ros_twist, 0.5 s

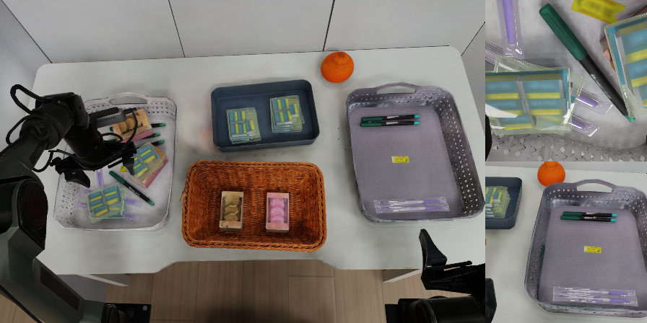R 113 -302 281, 88 2 -48, 4 -100 3, 100. L 315 337 96, -16 -1 -99, 25 -97 -3, 94. Camera -2 1 864, 40 4 -92, -3 -100 -6

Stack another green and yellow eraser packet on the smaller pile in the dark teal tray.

right_twist: {linear: {x: 0.000, y: 0.000, z: 0.000}, angular: {x: 0.00, y: 0.00, z: 0.00}}
right_gripper: {position: 0.100}
left_twist: {linear: {x: -0.020, y: 0.041, z: -0.008}, angular: {x: -0.03, y: 0.04, z: 0.10}}
left_gripper: {position: 0.094}
